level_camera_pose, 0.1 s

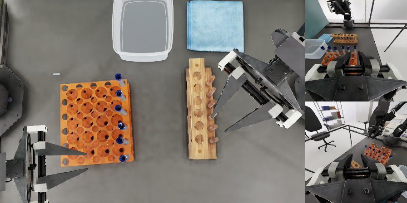R 113 455 56, -71 25 -66, -68 1 73, 27. L -158 525 -19, 95 31 9, 9 2 -100, 24. Camera 688, -2 98 19, 100 3 0
R528614264429525434432501573027 L461631245595531509509502400024

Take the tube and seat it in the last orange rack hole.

done
